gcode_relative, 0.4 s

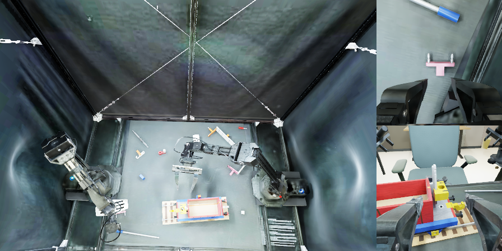R -44 11 168, -99 9 -9, 9 100 1, 59. L -129 354 57, -2 -1 -100, -25 97 0, 37. Camera -229 15 1235, 45 -1 -89, 2 -100 2

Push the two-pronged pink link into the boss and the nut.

T1 G91 G1 X0.0 Y0.0 Z0.0 A0.0 B0.0 C0.0 S59.7
T2 G91 G1 X1.3 Y0.9 Z-20.2 A0.4 B-0.8 C-0.3 S36.0
